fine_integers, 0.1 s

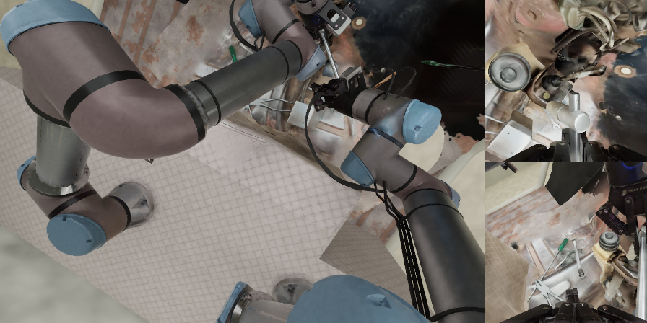R 579 -49 385, 4 66 -75, 87 -39 -29, 0. L 726 -1 320, -9 -37 -92, 72 -67 20, 13. Camera 471 -31 1105, -27 11 -96, 43 -88 -22
57916,-4861,38476,-21630,-12427,-5180,1,72562,-109,31999,25898,10751,-3287,1260

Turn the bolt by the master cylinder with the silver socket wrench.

57642,-4515,38301,-22142,-12090,-4891,12,72761,-8,31785,25836,10275,-3294,26
